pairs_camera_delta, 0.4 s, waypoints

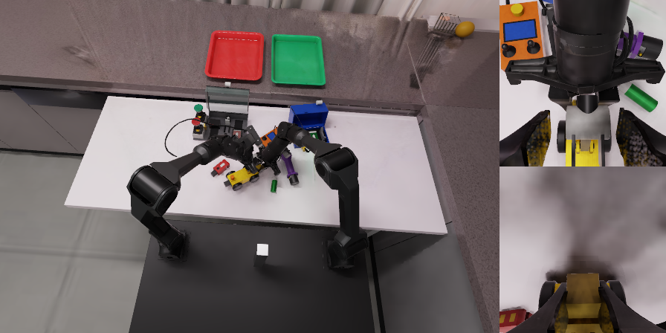R 39 6 1079, -44 59 68, 47 79 -39, 22. L 16 -35 976, 49 13 86, 47 79 -39, 51. Camera 995, 2 -46 -89

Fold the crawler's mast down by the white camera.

R: position x=+0 y=+0 z=+0 rotation rx=+0.0 ry=+0.0 rz=+0.0 grip=-22 | L: position x=+4 y=+3 z=+10 rotation rx=+0.0 ry=-0.1 rz=+0.2 grip=+1
